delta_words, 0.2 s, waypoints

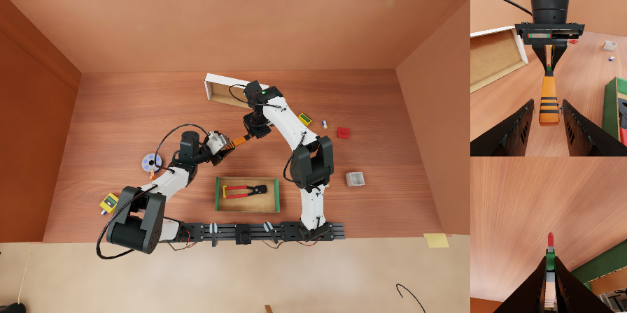R 66 791 342, -16 98 -8, 52 1 -85, 11. L -26 772 289, 78 42 46, 50 2 -87, 42. Camera 878, 0 95 30, 100 0 0

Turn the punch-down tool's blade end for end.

R down 1 close 11 L left 2 down 5 near 1 tipnear 1 ccw 2 close 1
